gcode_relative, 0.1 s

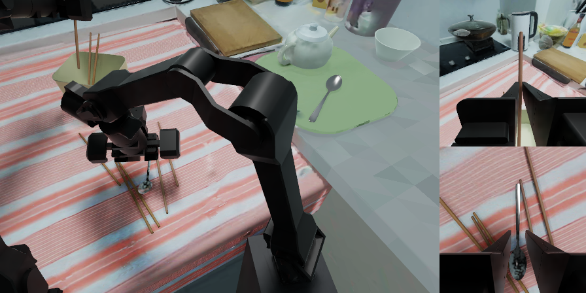R 278 43 51, 30 -4 -95, -11 -99 1, 19. L 583 160 277, 85 -35 -40, -38 -93 2, 3. Camera -128 -66 565, 62 -11 -78, -18 -98 0

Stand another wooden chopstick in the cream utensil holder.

T1 G91 G1 X0.1 Y0.6 Z-1.9 A0.0 B0.0 C0.0 S19.6
T2 G91 G1 X-0.2 Y-0.6 Z-0.3 A0.0 B0.0 C0.0 S0.0
